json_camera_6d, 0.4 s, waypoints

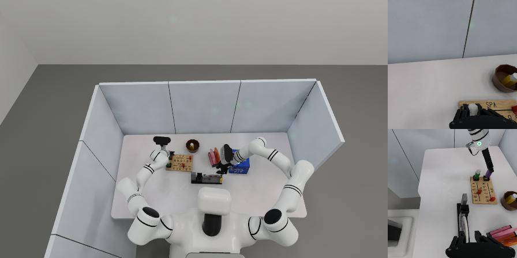R 138 231 1280, -48 49 73, 3 -82 57, 25. L -161 152 1471, 6 3 100, 100 5 -6, 20. Camera 1381, -2 -57 -82
{"right": {"position": [0.138, 0.231, 1.280], "rotation": [-0.874, -0.300, -0.382, 0.032, -0.821, 0.570], "gripper": 0.025}, "left": {"position": [-0.161, 0.152, 1.471], "rotation": [0.057, -0.998, 0.027, 0.997, 0.055, -0.058], "gripper": 0.020}}

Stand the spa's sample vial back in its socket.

{"right": {"position": [0.138, 0.230, 1.280], "rotation": [-0.874, -0.300, -0.382, 0.033, -0.821, 0.570], "gripper": 0.026}, "left": {"position": [-0.161, 0.160, 1.482], "rotation": [0.061, -0.998, 0.028, 0.997, 0.059, -0.057], "gripper": 0.000}}
